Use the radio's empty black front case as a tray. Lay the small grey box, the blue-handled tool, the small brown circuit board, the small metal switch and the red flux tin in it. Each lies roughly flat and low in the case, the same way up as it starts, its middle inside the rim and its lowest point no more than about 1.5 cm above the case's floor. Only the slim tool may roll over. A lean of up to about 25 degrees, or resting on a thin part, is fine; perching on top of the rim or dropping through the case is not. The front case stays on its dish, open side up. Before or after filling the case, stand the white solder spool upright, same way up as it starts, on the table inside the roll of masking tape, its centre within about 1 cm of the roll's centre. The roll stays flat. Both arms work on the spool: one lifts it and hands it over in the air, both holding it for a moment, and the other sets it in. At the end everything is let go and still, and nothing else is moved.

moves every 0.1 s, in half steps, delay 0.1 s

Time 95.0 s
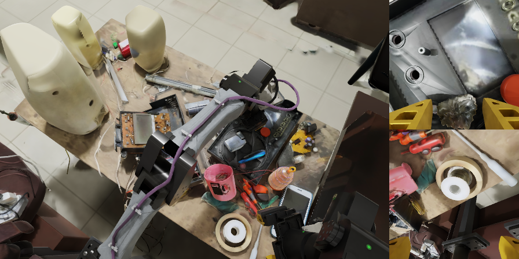C565 R537651256469593518520525405072 L544676345538591519544500410040

hold
L497502497
L497502497
L497502497
L498502496
L498472496503500497500
L499442498508500494500
L472422515510486489500
L444406532515472484500
L421424549513466485507
L414448567516466486507
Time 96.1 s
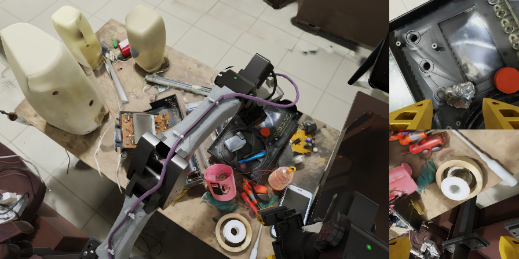C565 R537651256469593518520525405072 L538665346540588525550501414042

L417476573515468489500
L440496551510478493500
L445500547510480493500
L442496551512480492500
L429494556514478492500
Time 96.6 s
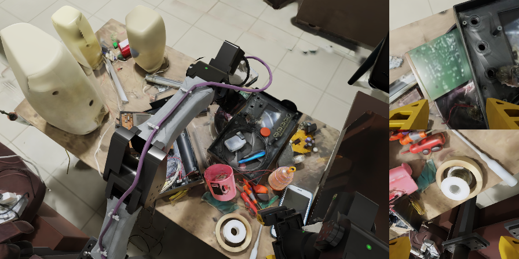C565 R537651256469593518520525405072 L524666355539586532563501422046

L438488552514480492500
L440496551514478492500
L449502547512478492500
L450510545512478492500
L462502537511482495500
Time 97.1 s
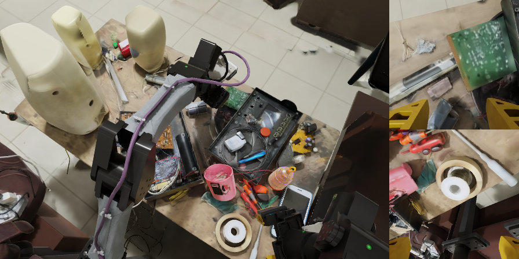C565 R537651256469593518520525405072 L512669363536585539572501430046

L471512528507486497500
L485516520504488500500
L490528516503490501500
L488534512501492502500
L490540511499494503500
